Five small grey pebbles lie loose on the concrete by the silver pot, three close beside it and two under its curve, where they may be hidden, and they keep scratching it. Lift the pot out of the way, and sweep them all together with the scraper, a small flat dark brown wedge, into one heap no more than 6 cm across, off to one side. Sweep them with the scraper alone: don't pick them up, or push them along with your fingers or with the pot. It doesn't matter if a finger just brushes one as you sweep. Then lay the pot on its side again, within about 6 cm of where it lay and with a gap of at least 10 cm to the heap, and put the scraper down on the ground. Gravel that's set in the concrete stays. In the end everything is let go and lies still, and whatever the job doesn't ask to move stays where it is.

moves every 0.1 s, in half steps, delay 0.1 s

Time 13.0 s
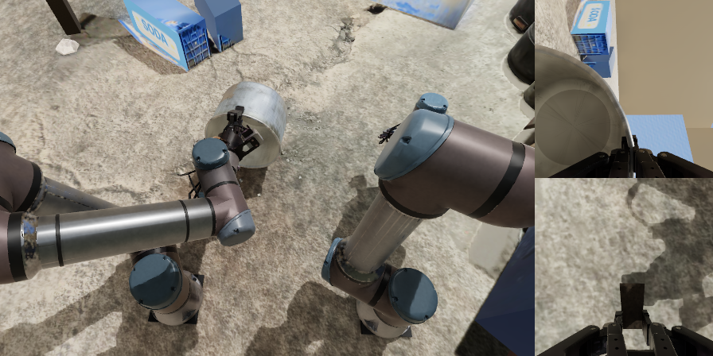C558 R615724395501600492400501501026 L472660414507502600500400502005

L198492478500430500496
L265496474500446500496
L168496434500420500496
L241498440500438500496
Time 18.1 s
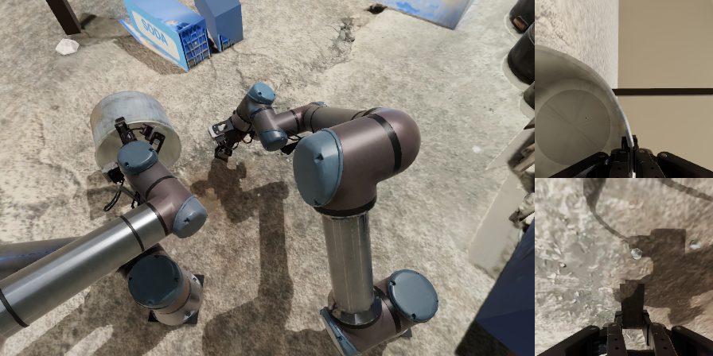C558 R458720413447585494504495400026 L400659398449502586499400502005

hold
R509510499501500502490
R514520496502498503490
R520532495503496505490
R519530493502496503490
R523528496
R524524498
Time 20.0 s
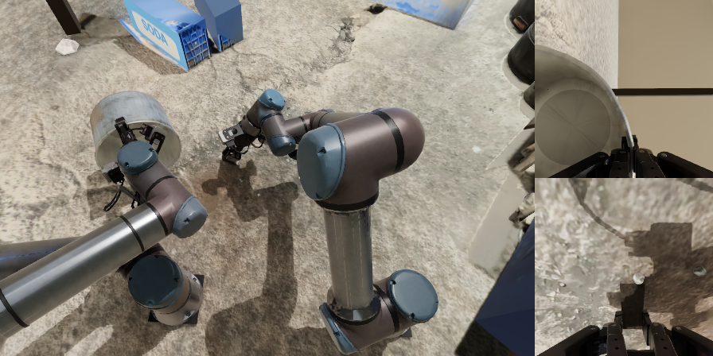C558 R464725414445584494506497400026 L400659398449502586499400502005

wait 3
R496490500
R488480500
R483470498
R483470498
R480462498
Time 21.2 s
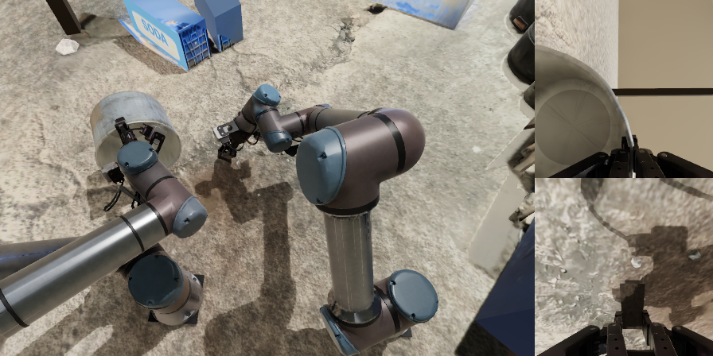C558 R461720413446584493506496400026 L400659398449502586499400502005

R494486501
R497490502
R498492501
R498494501
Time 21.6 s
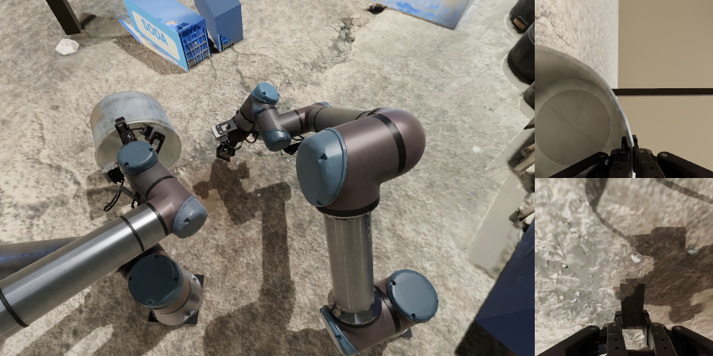C558 R460719413446584493506496400026 L400659398449502586499400502005

R500494500
R500496500
hold
hold
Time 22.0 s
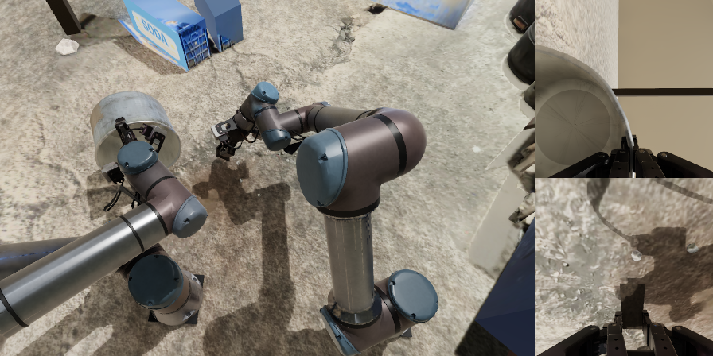C558 R460718413446584494506496400026 L400659398449502586499400502005

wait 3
R499514498
R498526497501498497490
R495538496
R494548494499498494490
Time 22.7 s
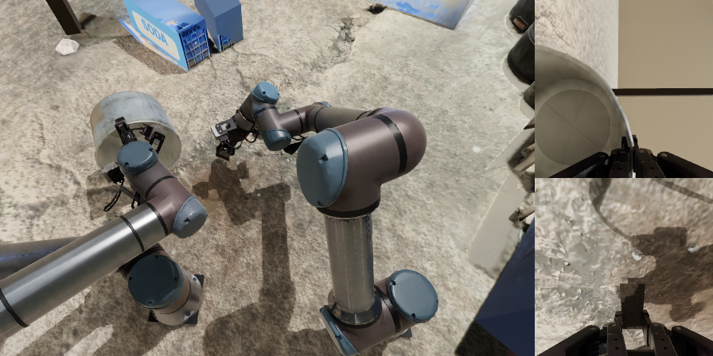C558 R460719413446584494506497400026 L400659398449502586499400502005

R504544495
R514538496
R523528500
R529522502
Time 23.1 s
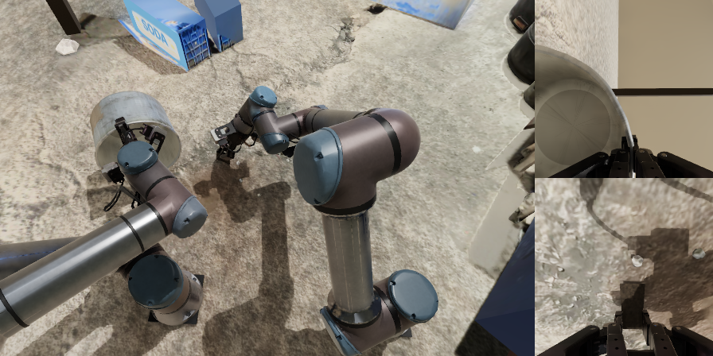C558 R460724413447585494507497400026 L400659398449502586499400502005

R534516503
R537512504
R541508504
R544502504
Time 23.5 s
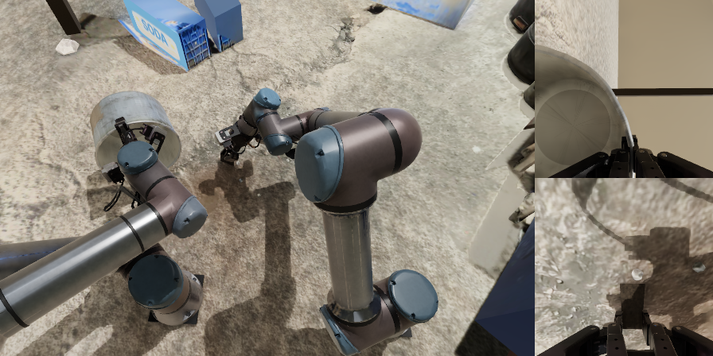C558 R464725413448585493507496400026 L400659398449502586499400502005

R549502504
R544502504
R546502503
R546502503
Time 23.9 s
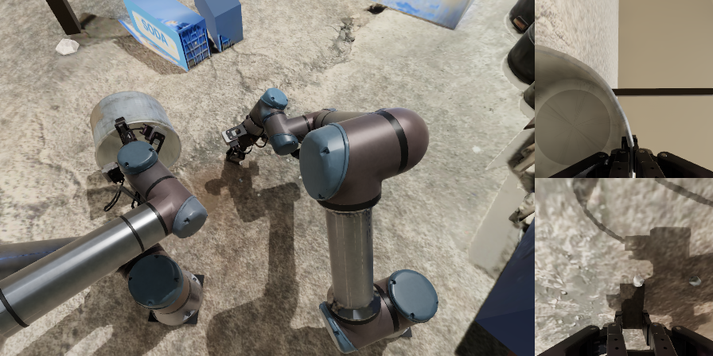C558 R469726414448585493507496400026 L400659398449502586499400502005

R546502503
R547502505501502502490
R549502504
R549504504
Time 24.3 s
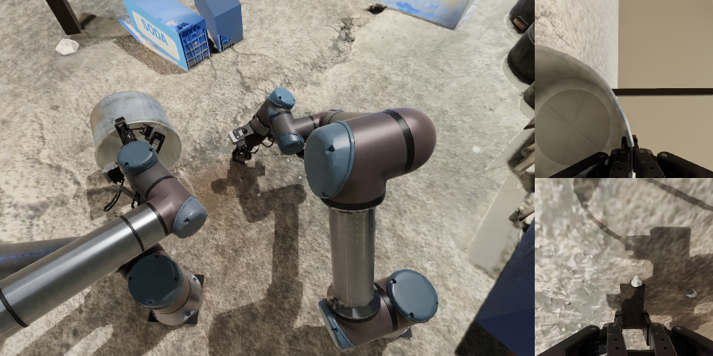C558 R475726414448585494507497400026 L400659398449502586499400502005

R549504504
R549504504
R549504504502502499490
R544504504
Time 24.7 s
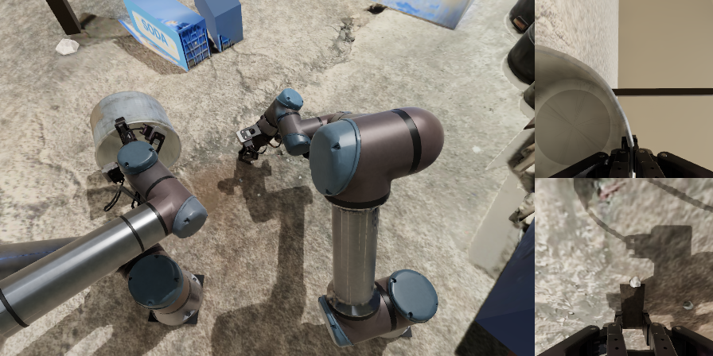C558 R481726415447585494506497400026 L400659398449502586499400502005

R546504503
R546504503
R546504503502502499490
R549504504
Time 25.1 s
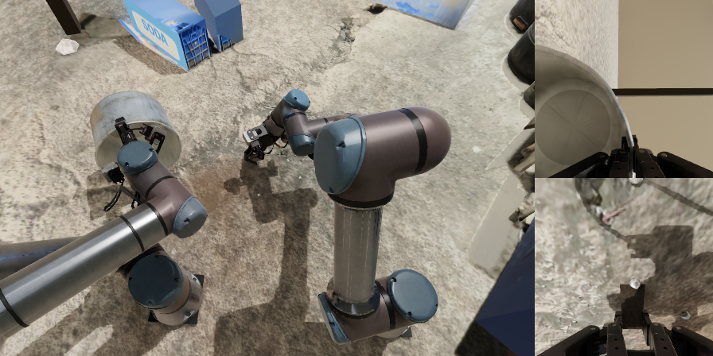C558 R486727415447585495505498400026 L400659398449502586499400502005

R549504504502504499490
R549504504
R549504504501506502490
R550504503
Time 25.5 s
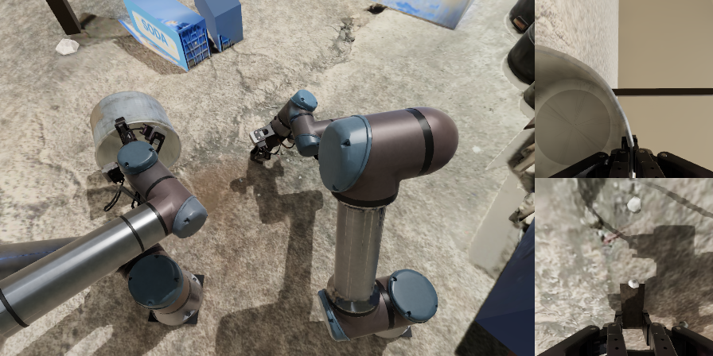C558 R492727416448585496504498400026 L400659398449502586499400502005

R549504504
R549504504500506500490
R549504504500506500490
R548504502500506500490
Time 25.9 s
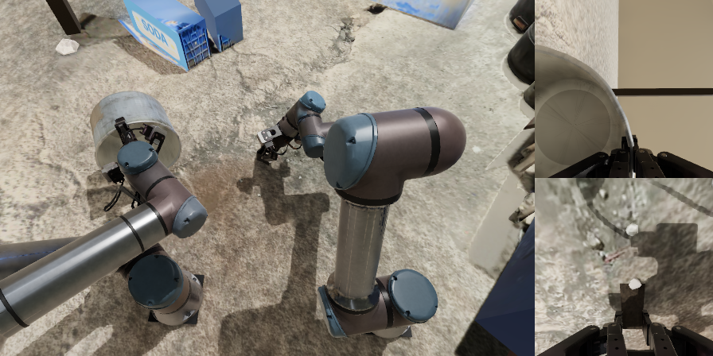C558 R497727416447585498502498400026 L400659398449502586499400502005

R548504502500508500490
R549504501500508500490
R548504502500508500490
R549504501500508500490
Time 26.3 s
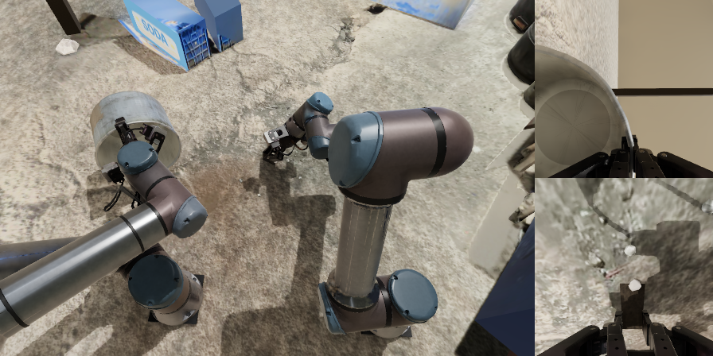C558 R503728416447585499499499400026 L400659398449502586499400502005

R550504503499508498490
R549504501499508498490
R549504501497510499490
R549502501498510501490
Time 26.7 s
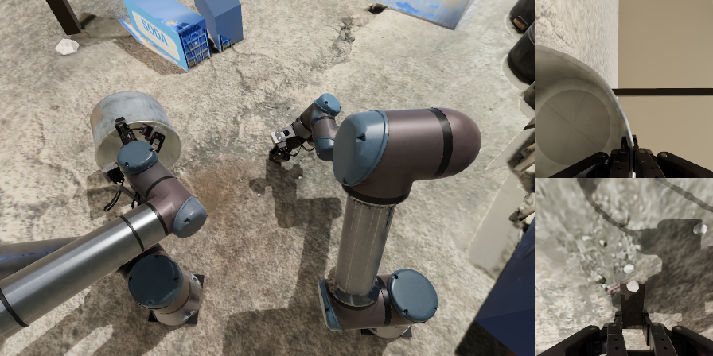C558 R509728417447585501495498400026 L400659398449502586499400502005

R549502501498510501490
R549502501500510500490
R548502500500510500490
R548502500500510500490
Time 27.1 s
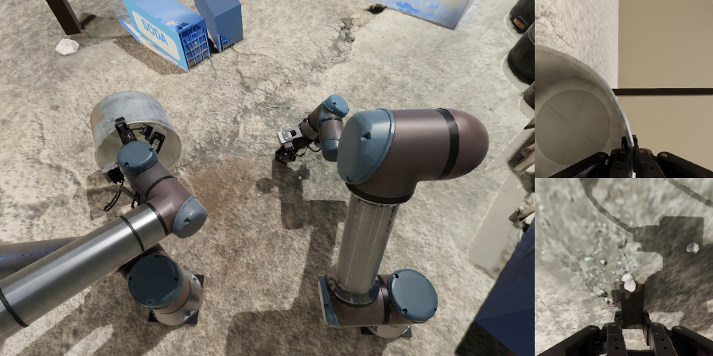C558 R514728417447585503492498400026 L400659398449502586499400502005

R550502499500510500490
R549502497500508500490
R549502497500508500490
R549502497500508500490
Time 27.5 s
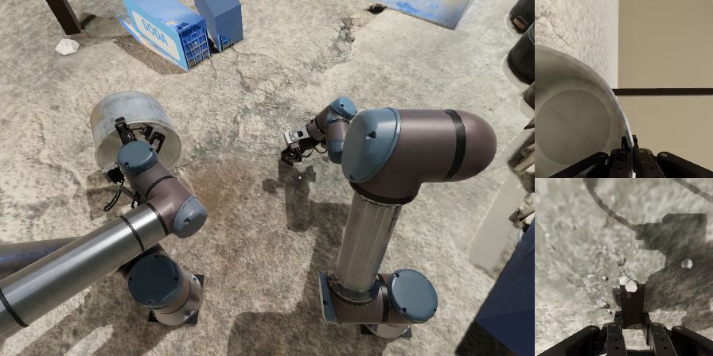C558 R519728417447585505488498401026 L400659398449502586499400502005

R550502494502506499490
R539500496
R541500495
R541500495502504499490
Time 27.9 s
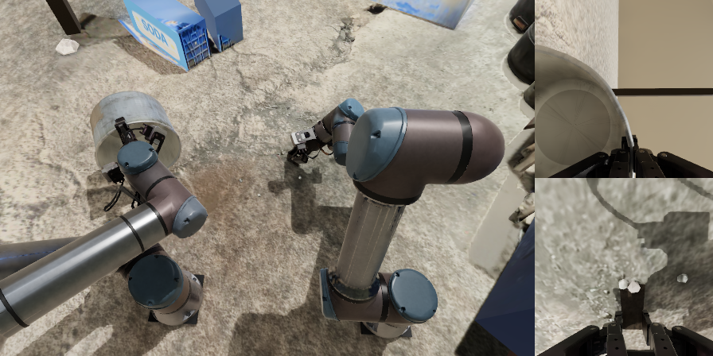C558 R526728416447585507485499401026 L400659398449502586499400502005

R544502493
R543502494
R544502493
R544502493502504499490
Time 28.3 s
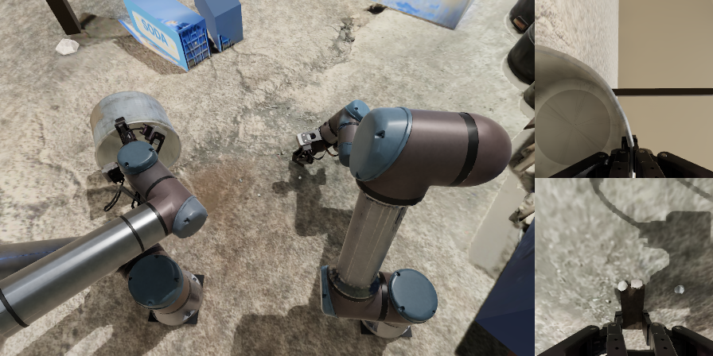C558 R530728416448585508484499401026 L400659398449502586499400502005

R546502492
R546502492
R548502491
R546504492
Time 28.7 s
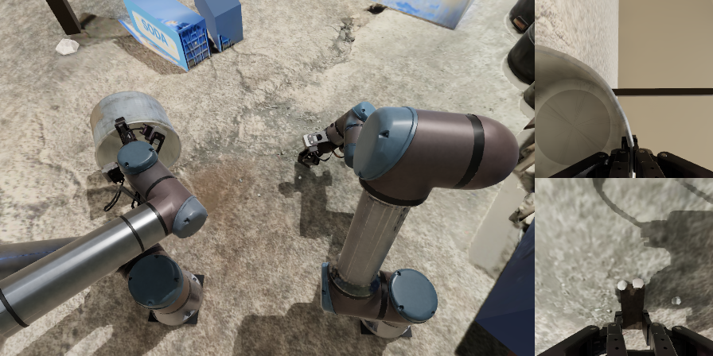C558 R536728415448585509483500402026 L400659398449502586499400502005

R548504491500502500490
R548504491
R548502491500504500490
R548502491
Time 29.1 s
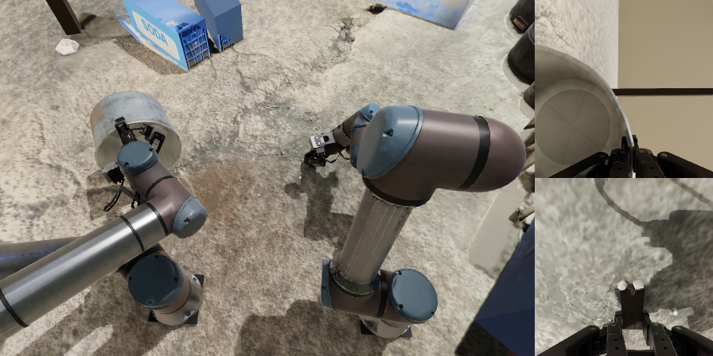C558 R541729414448585510482500402026 L400659398449502586499400502005

R546502492
R543502491
R541502490
R534502492498502501490
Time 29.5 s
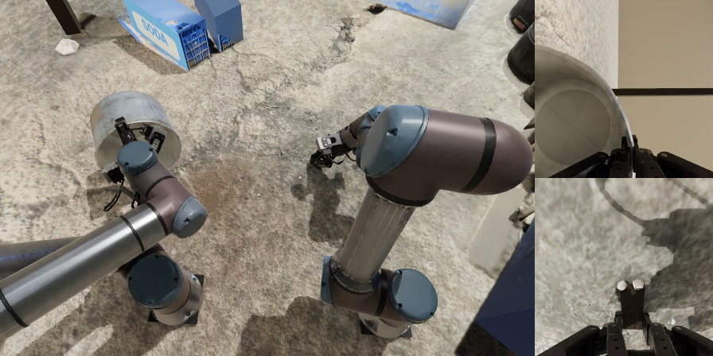C558 R546729413448585510481500402026 L400659398449502586499400502005

R522496494502502515490
R511488496504502530490
R500480500507500535490
R494472501508500537490
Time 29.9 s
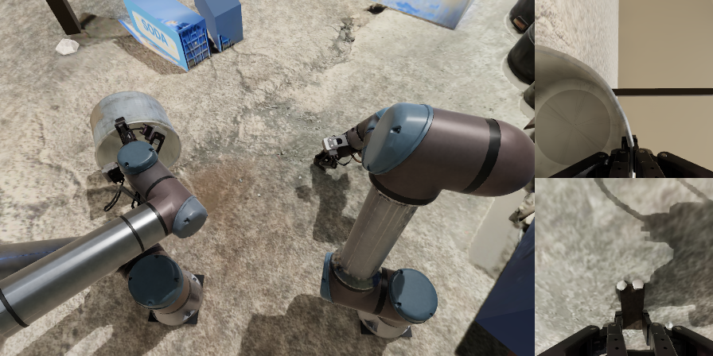C558 R549728412444582511480500402026 L400659398449502586499400502005

R489468502504500528490
R487462501504500519490
R487458501502500511490
R488462503
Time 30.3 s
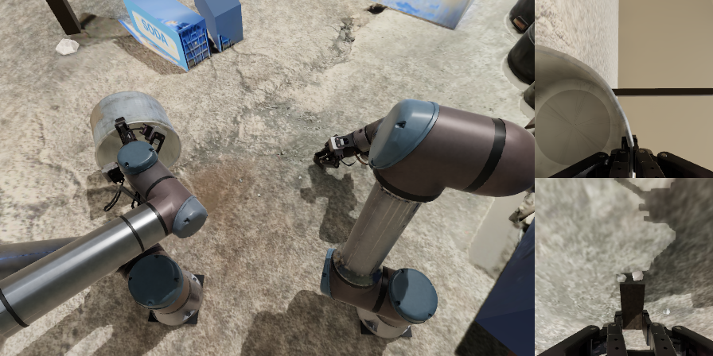C558 R548724412434574513480500402026 L400659398449502586499400502005

R492472502
R495482503
R497490502
R498494501
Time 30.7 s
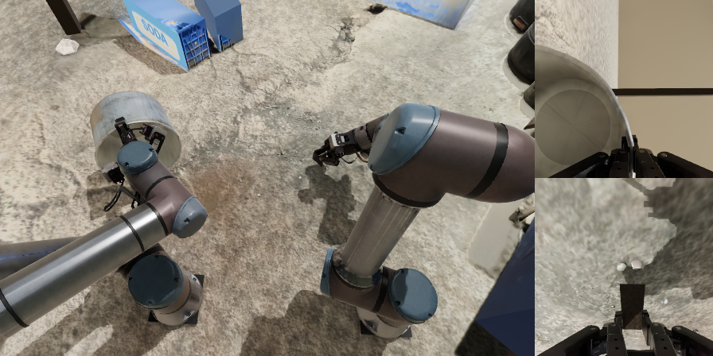C558 R547721412433573513481500402026 L400659398449502586499400502005

hold
hold
hold
hold
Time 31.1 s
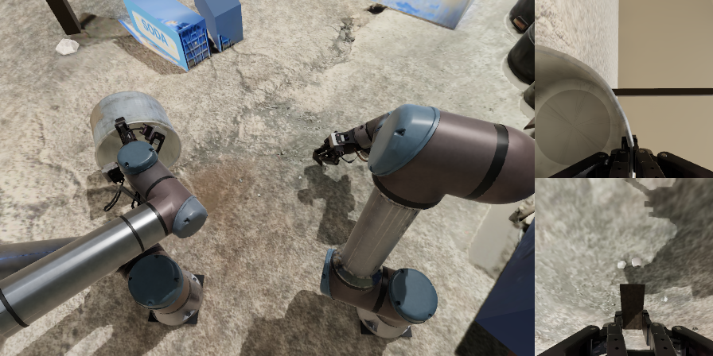C558 R547720413433573513481500402026 L400659398449502586499400502005

hold
R484502496499496498490
R439504482500486496490
R375506459499470491490
R306508428501452486490
R247510390502436480490
R289508403503446485490
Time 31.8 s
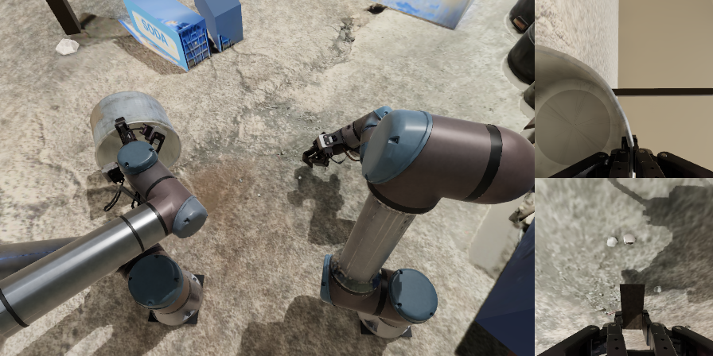C558 R530720407435576504494501400026 L400659398449502586499400502005

R268508375505440481490
R265506350508438482490
R314506374505450485490
R314504358508450486490
